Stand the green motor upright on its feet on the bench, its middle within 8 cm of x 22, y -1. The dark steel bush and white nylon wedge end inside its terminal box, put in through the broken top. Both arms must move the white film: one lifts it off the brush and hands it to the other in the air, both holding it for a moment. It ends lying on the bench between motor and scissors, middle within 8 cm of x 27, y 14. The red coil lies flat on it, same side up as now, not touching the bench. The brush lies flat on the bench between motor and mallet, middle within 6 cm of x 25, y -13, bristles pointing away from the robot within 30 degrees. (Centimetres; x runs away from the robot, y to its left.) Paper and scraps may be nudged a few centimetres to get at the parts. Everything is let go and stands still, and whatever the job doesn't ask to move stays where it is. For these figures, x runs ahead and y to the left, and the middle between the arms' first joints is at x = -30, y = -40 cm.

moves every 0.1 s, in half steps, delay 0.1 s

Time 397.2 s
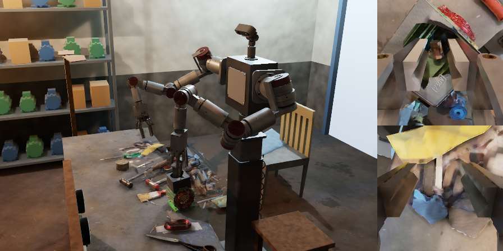C520 R438712776525591466420500440045e472652826 L488689607494600502541500591021e547631594

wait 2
L500494500
L500488500
L500484500
L500480500
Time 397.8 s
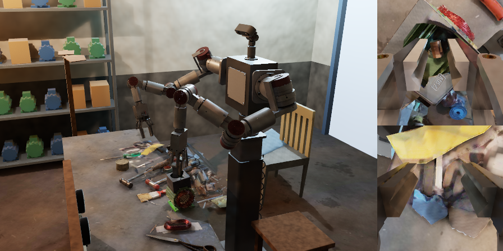C520 R438712776525591466420500440045e472652826 L488687607494600503541500591021e547630594

L500476500
L500476500
L500476500
L498474499
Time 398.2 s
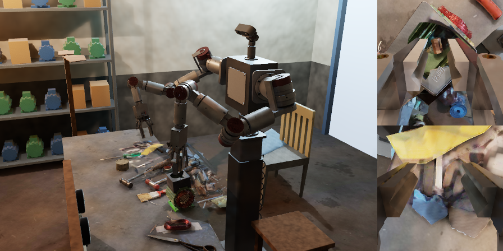C520 R438712776525591466420500440045e472652826 L488683607494600502541500591021e546627594

L498474499
L500474500e498476493
L500476500e498476493
L499478497
